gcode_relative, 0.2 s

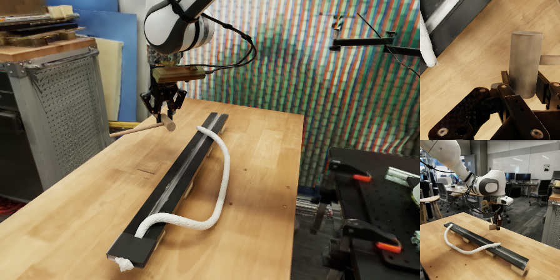R 708 -99 112, 3 -1 -100, 64 77 1, 29. Camera 358 583 447, 25 -85 -46, -95 -31 4

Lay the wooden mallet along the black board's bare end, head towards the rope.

G91 G1 X-11.7 Y-12.0 Z8.1 A0.0 B0.1 C-14.5 S0.0
